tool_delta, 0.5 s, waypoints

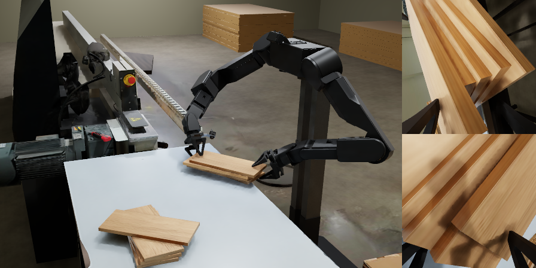R -13 792 1889, 23 78 -58, 28 -62 -73, 84. L 234 797 1741, -85 52 10, 52 85 -5, 61. Camera 835, 0 34 94, 100 0 0

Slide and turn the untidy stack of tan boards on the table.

R494486500503499503499 L488505503497498502499
